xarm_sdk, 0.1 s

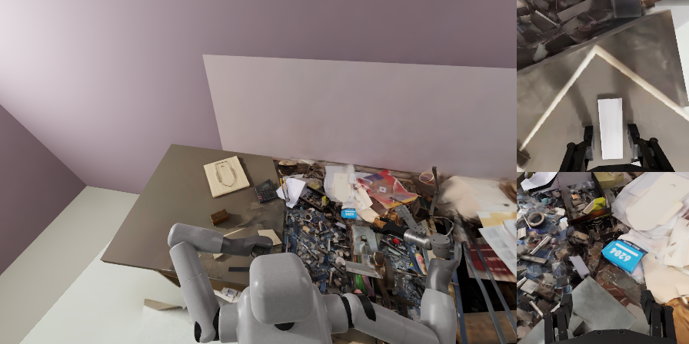R 362 -540 156, 72 40 -57, 49 -87 1, 72. L 241 48 15, 1 0 -100, -85 53 -1, 36. Camera -78 59 1095, 67 -3 -75, -7 -100 -3
right.set_servo_cartesian([362.2, -539.8, 155.7, 179.2, -55.2, 30.1])
right.set_gripper_position(850)
left.set_servo_cartesian([240.6, 47.8, 14.6, -179.5, 0.1, -122.3])
left.set_gripper_position(424)

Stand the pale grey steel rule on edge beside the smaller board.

left.set_servo_cartesian([240.6, 47.8, 11.9, -179.5, 0.1, -122.3])
left.set_gripper_position(349)
